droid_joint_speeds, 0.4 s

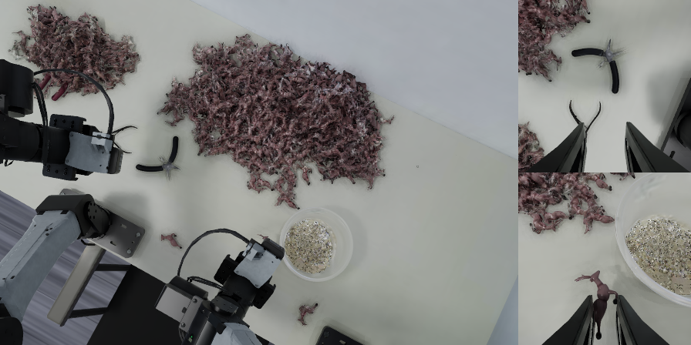R joints 91 104 62 -54 42 99, 105 -26 59, 67 -8 -74, -9 -100 2, 21. L joints 29 52 46 -79 21 100, 139 316 135, 24 -28 -93, -94 -32 -14, 36. Camera 152 6 753, 13 6 -99, 45 -89 0

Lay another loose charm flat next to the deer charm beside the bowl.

[0.06, -0.06, -0.06, -0.01, -0.01, 0.02, 0.84, 0.00, 0.00, 0.00, 0.00, 0.00, 0.00, 0.63]
